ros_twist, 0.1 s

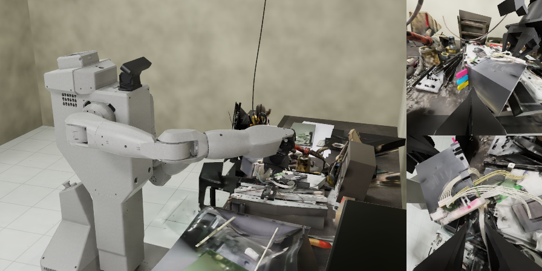R 679 79 121, -39 36 -85, 90 36 -26, 31. L 557 183 111, 97 -1 -25, 2 -99 12, 0. Base. Camera 1118 -1645 920, -37 87 -34, 92 39 0

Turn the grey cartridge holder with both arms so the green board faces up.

right_twist: {linear: {x: -0.039, y: 0.039, z: -0.005}, angular: {x: -0.01, y: -0.02, z: 0.06}}
right_gripper: {position: 0.032}
left_twist: {linear: {x: 0.018, y: -0.053, z: -0.029}, angular: {x: -0.01, y: 0.05, z: -0.04}}
left_gripper: {position: 0.000}
cmd_vel: {linear: {x: 0.000, y: 0.000}, angular: {z: 0.00}}
